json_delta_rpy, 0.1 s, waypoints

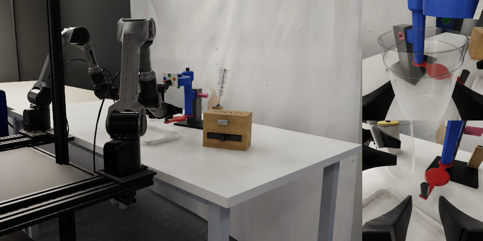R 363 -6 80, 72 57 -40, 62 -78 1, 40. L 421 144 100, 69 -68 -25, -70 -71 -2, 85. Camera -523 -1103 349, 65 73 -20, 75 -66 0

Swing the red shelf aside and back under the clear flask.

{"right": {"position": {"x": 12.5, "y": 14.4, "z": -4.5}, "rotation": {"roll": 0.0, "pitch": 0.1, "yaw": -0.1}, "grip": 0.41}, "left": {"position": {"x": -0.2, "y": -0.3, "z": 0.0}, "rotation": {"roll": 0.5, "pitch": 0.0, "yaw": 0.1}, "grip": 0.44}}
